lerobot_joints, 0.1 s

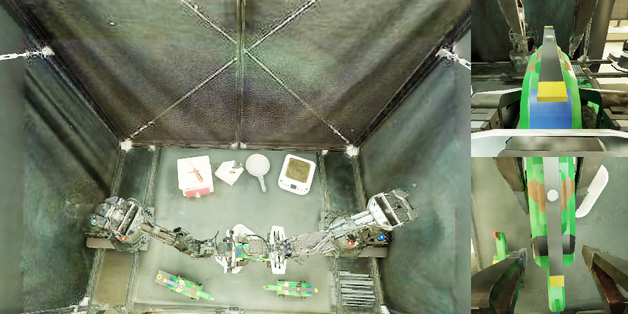R joints 21 -10 18 -8 64 24, -106 -116 225, 1 32 -95, 100 -1 1, 61. L joints -18 15 33 -26 -42 18, -106 -67 181, -2 -99 -17, -100 2 -2, 52. Camera -216 -3 1244, 43 1 -90, 3 -100 0
{"right_j1.pos": 20.6, "right_j2.pos": -10.2, "right_j3.pos": 18.2, "right_j4.pos": -8.5, "right_j5.pos": 63.8, "right_j6.pos": 24.4, "right_grip.pos": 98, "left_j1.pos": -17.6, "left_j2.pos": 15.0, "left_j3.pos": 33.2, "left_j4.pos": -26.3, "left_j5.pos": -41.8, "left_j6.pos": 18.1, "left_grip.pos": 83}

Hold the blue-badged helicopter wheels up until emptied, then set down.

{"right_j1.pos": 21.5, "right_j2.pos": -13.9, "right_j3.pos": 14.4, "right_j4.pos": -8.9, "right_j5.pos": 70.7, "right_j6.pos": 25.1, "right_grip.pos": 100, "left_j1.pos": -17.6, "left_j2.pos": 15.0, "left_j3.pos": 33.2, "left_j4.pos": -26.3, "left_j5.pos": -41.8, "left_j6.pos": 18.0, "left_grip.pos": 17}
